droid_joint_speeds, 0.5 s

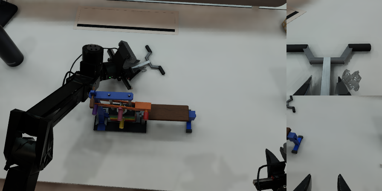R joints -4 45 41 -30 -11 -8, 284 -288 209, 81 14 -58, 17 -99 0, 31. L joints -14 155 116 9 42 23, 616 37 12, 46 -81 -38, -87 -49 0, 29. Camera 149 0 765, 42 2 -91, 5 -100 0

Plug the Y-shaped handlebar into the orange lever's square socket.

[0.00, 0.00, 0.00, 0.00, 0.00, 0.00, 0.65, 0.00, 0.00, 0.00, 0.00, 0.00, 0.00, 1.00]
